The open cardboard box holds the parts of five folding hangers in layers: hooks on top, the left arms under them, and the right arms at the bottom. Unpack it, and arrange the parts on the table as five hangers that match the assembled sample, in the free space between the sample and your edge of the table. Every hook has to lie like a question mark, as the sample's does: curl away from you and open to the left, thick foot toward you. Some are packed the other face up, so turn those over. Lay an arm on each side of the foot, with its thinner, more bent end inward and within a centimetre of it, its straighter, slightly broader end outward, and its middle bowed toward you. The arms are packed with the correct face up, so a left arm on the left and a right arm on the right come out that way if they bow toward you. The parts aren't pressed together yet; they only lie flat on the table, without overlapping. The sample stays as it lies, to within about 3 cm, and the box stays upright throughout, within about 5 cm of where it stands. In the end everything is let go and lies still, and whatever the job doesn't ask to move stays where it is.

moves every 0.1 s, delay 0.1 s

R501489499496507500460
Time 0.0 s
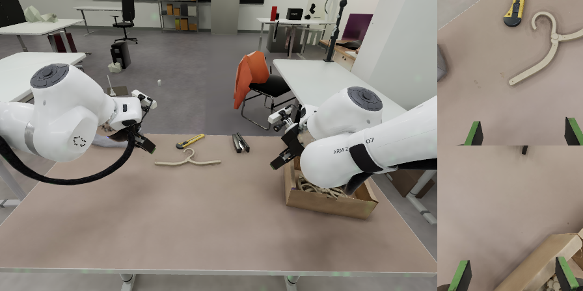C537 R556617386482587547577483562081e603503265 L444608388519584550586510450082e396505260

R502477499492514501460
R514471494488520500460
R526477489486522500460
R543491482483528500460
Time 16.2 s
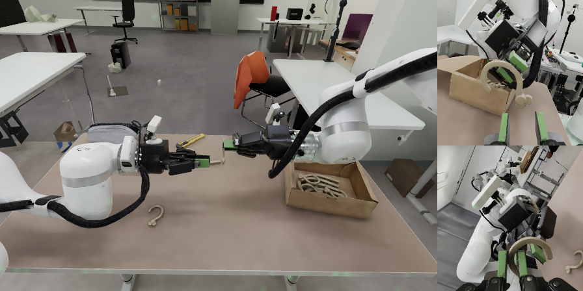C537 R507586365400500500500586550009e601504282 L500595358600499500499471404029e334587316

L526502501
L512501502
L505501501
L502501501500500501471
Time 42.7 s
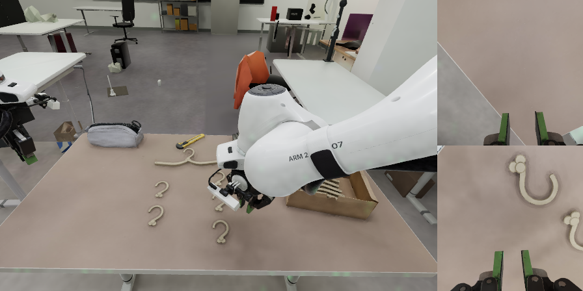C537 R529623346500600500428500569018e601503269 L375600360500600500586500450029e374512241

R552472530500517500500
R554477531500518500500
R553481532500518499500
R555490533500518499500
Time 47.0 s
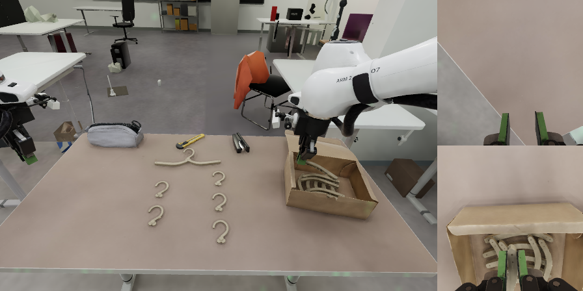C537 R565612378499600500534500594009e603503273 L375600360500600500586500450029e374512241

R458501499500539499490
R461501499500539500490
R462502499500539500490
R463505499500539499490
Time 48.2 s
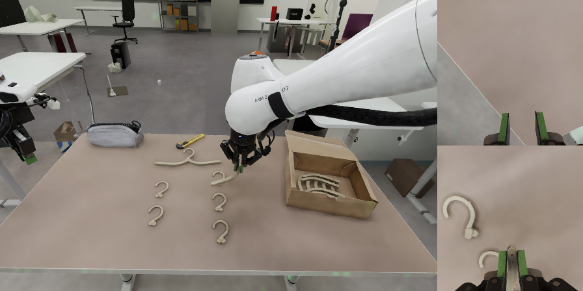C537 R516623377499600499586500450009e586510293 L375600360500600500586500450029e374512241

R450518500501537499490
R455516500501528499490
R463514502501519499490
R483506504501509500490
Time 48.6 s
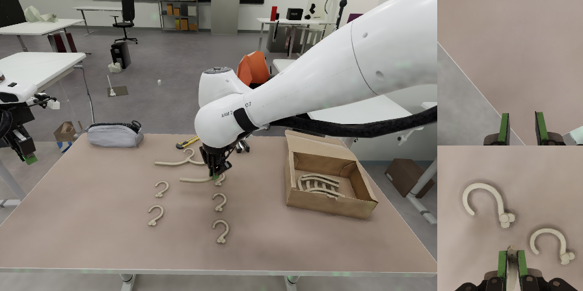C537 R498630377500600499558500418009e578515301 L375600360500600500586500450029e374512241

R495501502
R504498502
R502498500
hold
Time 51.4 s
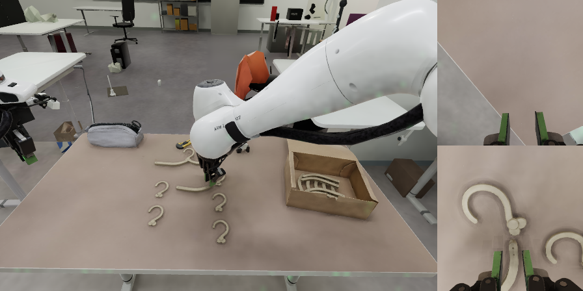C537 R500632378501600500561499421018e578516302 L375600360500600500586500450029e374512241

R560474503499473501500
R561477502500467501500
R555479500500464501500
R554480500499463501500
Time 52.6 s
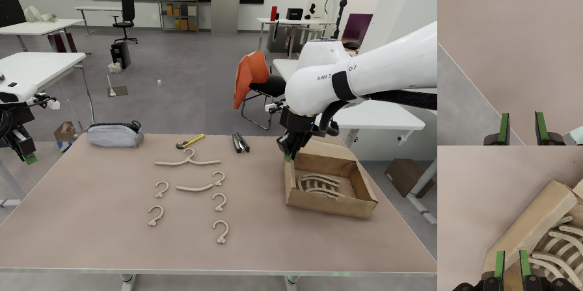C537 R567612382501600500579500561014e602504276 L375600360500600500586500450029e374512241

R563503503500466500500
R563504504500469500500
R549519503501478501500
R534533502500486501500
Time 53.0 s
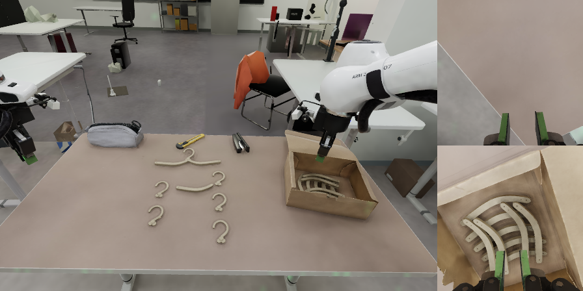C537 R592614384501600500546500589014e605504275 L375600360500600500586500450029e374512241

R514541501501493500500
R503536502
R499518501
R499506499
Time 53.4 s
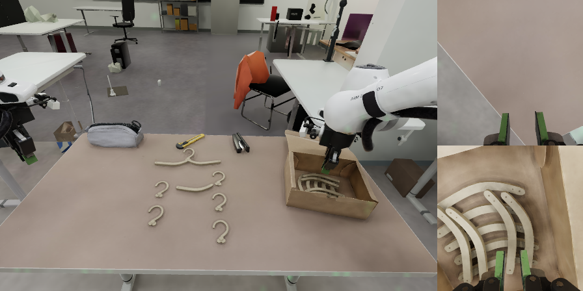C537 R596628384501600500540500592014e605504280 L375600360500600500586500450029e374512241

R499498500
R500499499
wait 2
R499512499
R498524499
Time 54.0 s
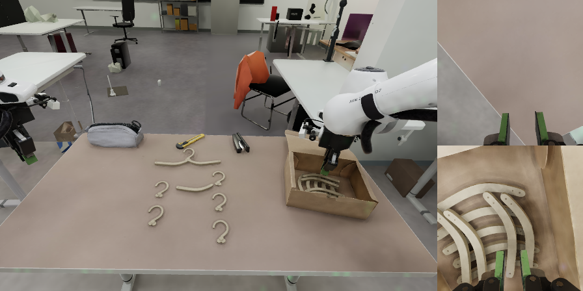C537 R596629384501600500540500591014e604504282 L375600360500600500586500450029e374512241

R499528501
R499522503
R499510502
R500507501
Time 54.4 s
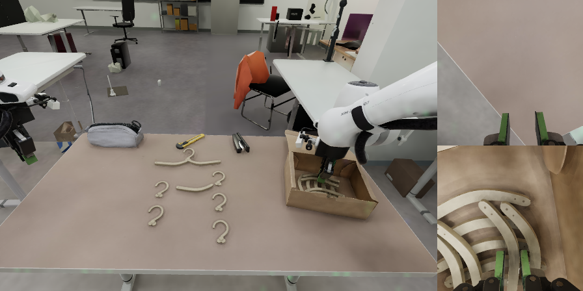C537 R596637384501600500540500591014e603505286 L375600360500600500586500450029e374512241

R500504501500500501485
R500503501500500501485
R500501501500500500487
R500501501500499500488
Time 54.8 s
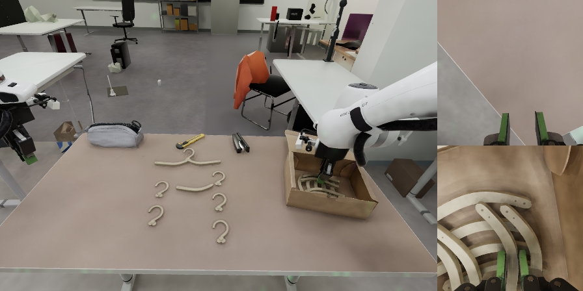C537 R596638384500600500540500591011e603505287 L375600360500600500586500450029e374512241

R500501501500500500488
R500501501500500500488
R500486501
R500472500
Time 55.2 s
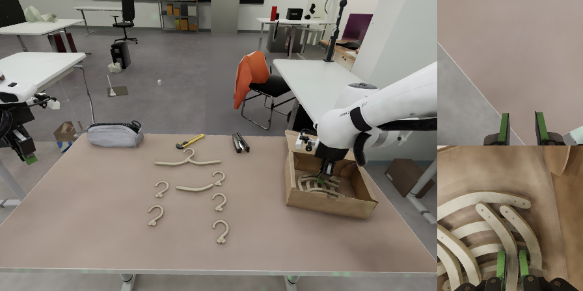C537 R596638384500600500540500592011e604505284 L375600360500600500586500450029e374512241

R498449498500504500490
R497438496499508499490
R482448492499515499490
R469464488499520499490
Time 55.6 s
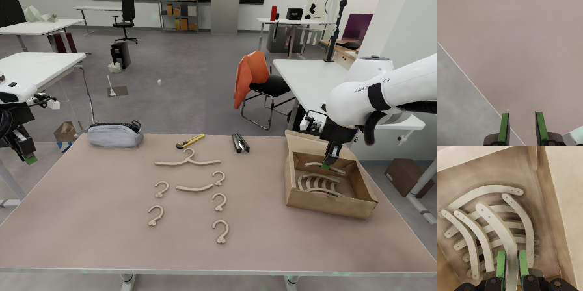C537 R593615383500600500552500586011e605504275 L375600360500600500586500450029e374512241

R451487482500528500490
R444495479500534500490
R444500478500536500490
R446500481500537499490
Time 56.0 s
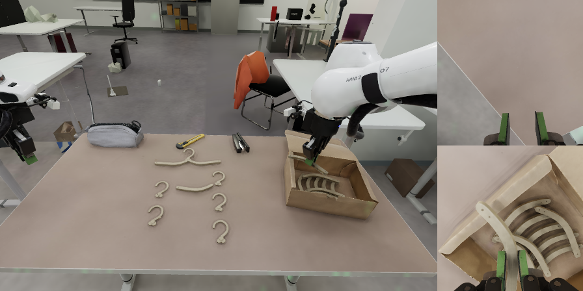C537 R571612376500600500585500553011e604503269 L375600360500600500586500450029e374512241

R452499483500537500490
R452499483500537500490
R453501484500538500490
R454502485500538499490
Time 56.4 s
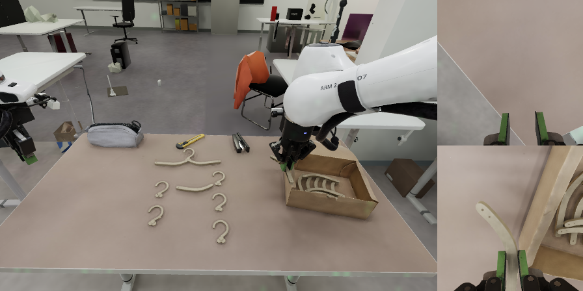C537 R551612369499600500600501500011e600503269 L375600360500600500586500450029e374512241

R455505486500537499490
R455507486500537500490
R455511485500537500490
R455513485500537500490
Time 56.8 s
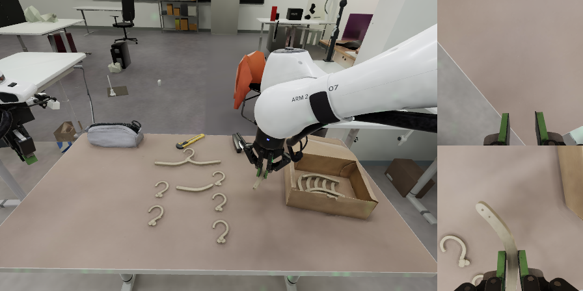C537 R532615363499600499584500446011e596504273 L375600360500600500586500450029e374512241

R454514485501537499490
R453514485501537499490
R449515483501537499490
R447516483500536499490
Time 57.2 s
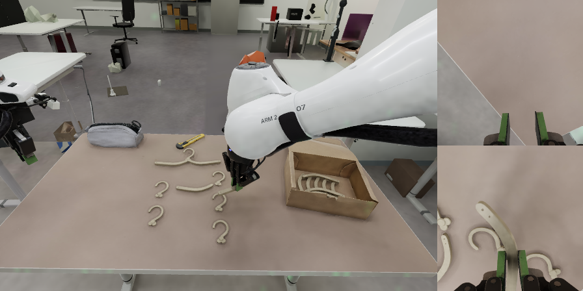C537 R512621356499600499543500410011e590505280 L375600360500600500586500450029e374512241

R467510492500521499490
R465510491501518500490
R456512487501526500490
R448516481501522499490
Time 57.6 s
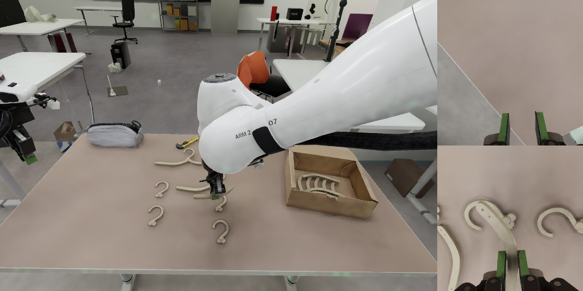C537 R495626350499600499508500400011e584509289 L375600360500600500586500450029e374512241

R458514488500514499490
R484504500501507500490
R496499500
R502498500
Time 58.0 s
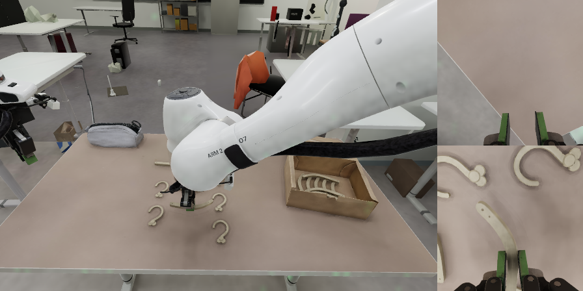C537 R484630347499600500495500400011e579512295 L375600360500600500586500450029e374512241

R502499501
hold
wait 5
R500512500
R500525500
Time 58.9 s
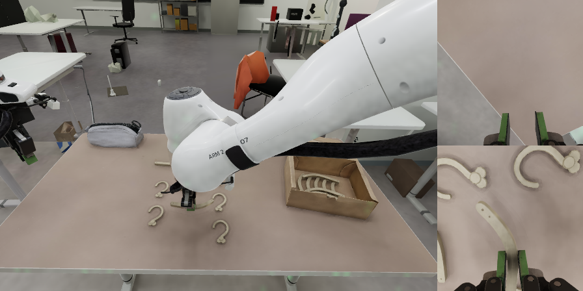C537 R485631347500600500495500400011e578513296 L375600360500600500586500450029e374512241

R499529501
R499523502
R499510501
R499507499e493502497
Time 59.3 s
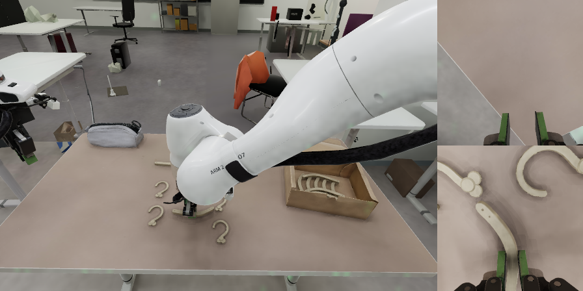C537 R485640347500600500495500400011e576515299 L375600360500600500586500450029e374512241

R499504500500500500514e493501495
R499502500499500500510
R500499500499500500510
hold
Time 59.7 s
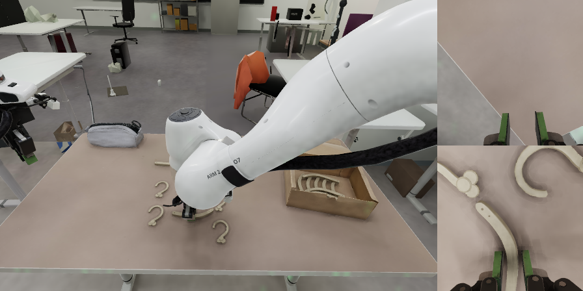C537 R485641347500600500495500400022e575515298 L375600360500600500586500450029e374512241

hold
hold
hold
hold
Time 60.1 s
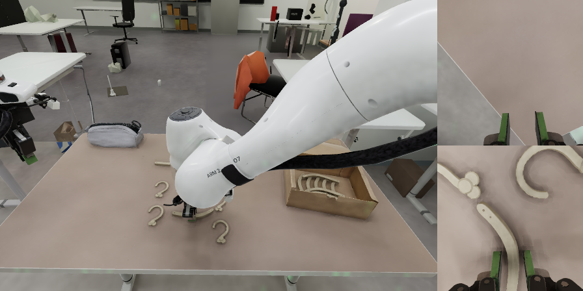C537 R485641347500600500495500400021e575515297 L375600360500600500586500450029e374512241

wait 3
R502487501
R505473502500501500500
R526465510500512501500
R544469515500522502500
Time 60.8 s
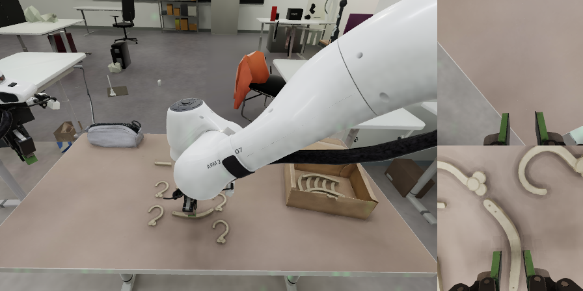C537 R488632349499600499488499401021e579512293 L375600360500600500586500450029e374512241

R556480521500530503500
R554483520498533506500
R530491510498519505500
R510498503500505502500
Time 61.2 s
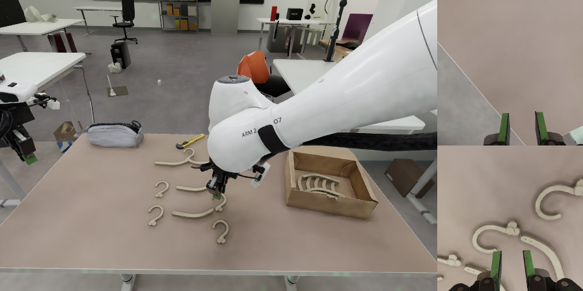C537 R509625357493600499451495413021e588507285 L375600360500600500586500450029e374512241

R494502496
R498501500
R503499503
hold
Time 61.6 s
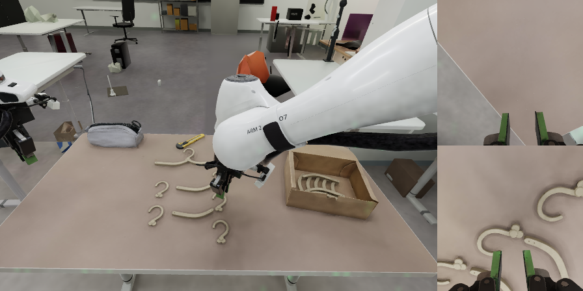C537 R508625356493600499451495413021e589506284 L375600360500600500586500450029e374512241

hold
hold
hold
hold
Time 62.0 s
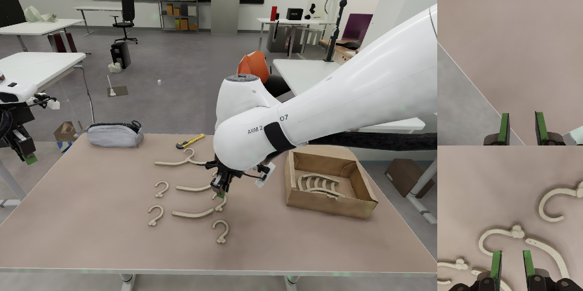C537 R508625356493600499451496413021e589506283 L375600360500600500586500450029e374512241

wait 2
R508494503500495499500
R515488506500490499500
R528485511500478498500
R534487513500468497500
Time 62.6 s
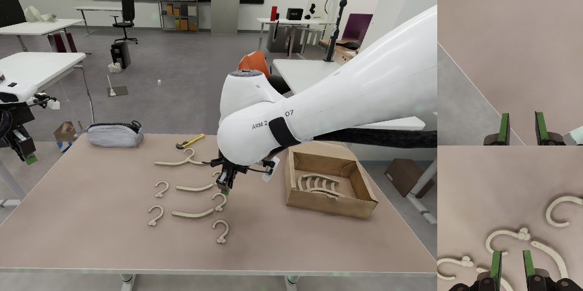C537 R513621359495600499468498405021e591505281 L375600360500600500586500450029e374512241

R535492513500464496500
R531492512500462496500
R527493510500462497500
R527493511500463497500
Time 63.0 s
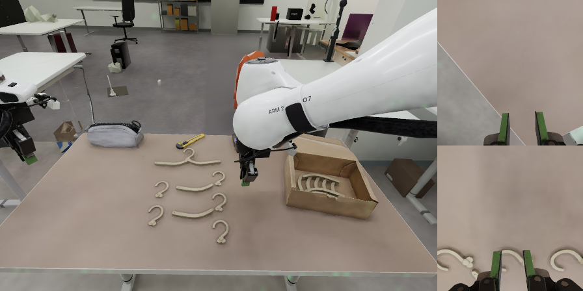C537 R526618364502600499522499403021e594505279 L375600360500600500586500450029e374512241

R526494510500463496500
R524494509500462496500
R523494509500462496500
R524494509500463496500
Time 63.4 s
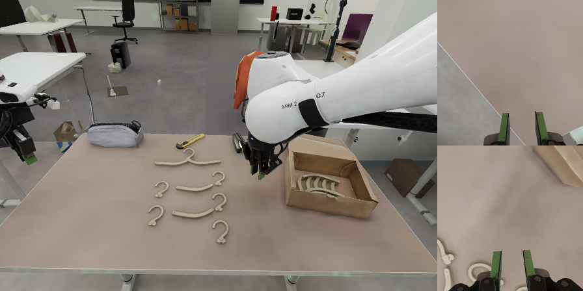C537 R537616368507600502571496430021e596504276 L375600360500600500586500450029e374512241

R523495508501463496500
R522495508500462497500
R522496508500462497500
R522496509500463497500
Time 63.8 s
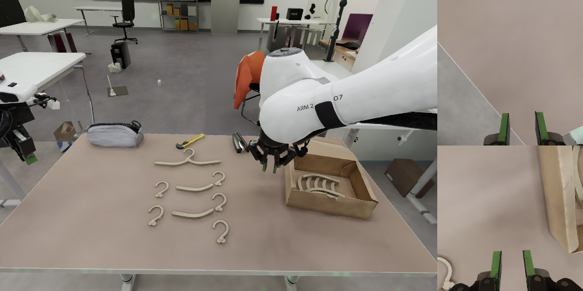C537 R546613371510599507597492479021e599503273 L375600360500600500586500450029e374512241

R521497509501462497500
R521497508501462497500
R522498508501463497500
R522498509501463497500
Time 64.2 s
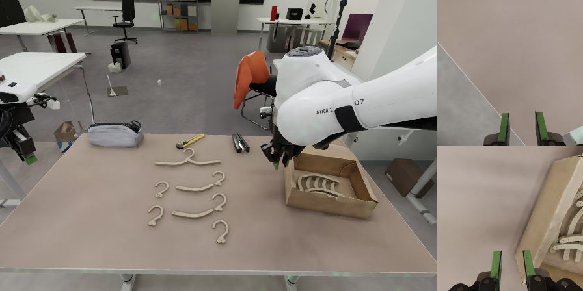C537 R555612375509599514593486534021e603503269 L375600360500600500586500450029e374512241

R523499510500462497500
R523500509500462496500
R524500510501462496500
R524500510501462497500
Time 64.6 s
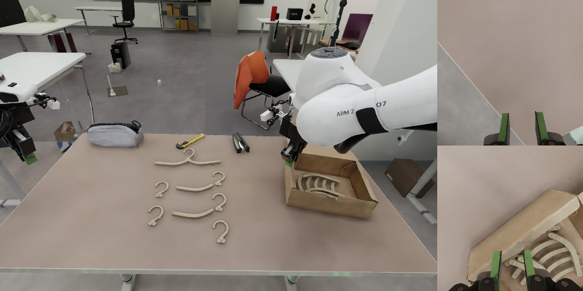C537 R564612379506598519560481578021e608503267 L375600360500600500586500450029e374512241

R527500510500462497500
R528500511500463497500
R530503513500463497500
R532506513500463498500
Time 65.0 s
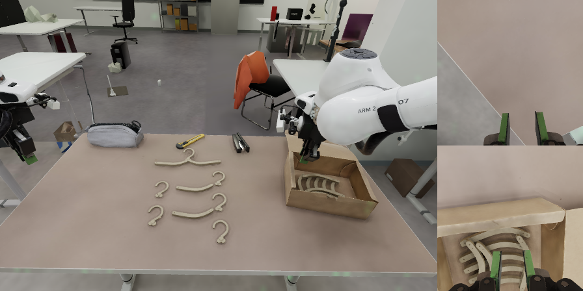C537 R576612383500598521507479597021e612504267 L375600360500600500586500450029e374512241

R529520512500469498500
R523532511500476499500
R510539507500488499500
R503535505500497501500
